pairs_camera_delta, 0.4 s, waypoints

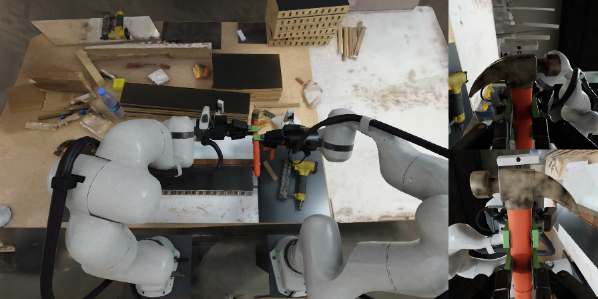R 120 -39 940, -100 -1 -1, -1 34 94, 27. L 115 -72 952, 100 1 1, 1 -34 -94, 28. Camera 1137, 1 -34 -94

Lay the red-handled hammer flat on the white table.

R: position x=+19 y=+0 z=+0 rotation rx=+0.0 ry=+0.3 rz=-0.1 grip=-27 | L: position x=-41 y=+0 z=+0 rotation rx=+0.0 ry=+0.2 rz=+0.0 grip=+31
